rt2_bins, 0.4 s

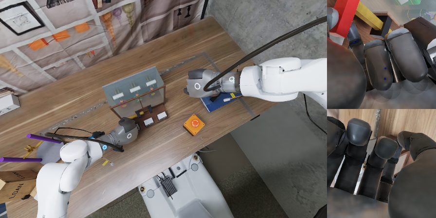R 530 -230 253, 43 -39 -82, -67 -74 0, 0, tips -38 -155 231, -40 -161 231, -11 -127 172, 11 -127 167, 23 -134 139. L 573 85 83, 76 -4 -65, -5 -100 0, 12, tips -66 153 217, -68 175 219, -32 148 128, -13 151 125, 2 166 111. Camera 351 12 776, 29 -16 -94, -47 -88 0

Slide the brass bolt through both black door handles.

0 128 128 128 128 128 128 255 128 128 128 128 128 128 128 128 128 128 128 128 128 128 128 128 119 127 128 128 128 255 128 128 128 128 128 128 128 128 128 128 128 128 128 128 128
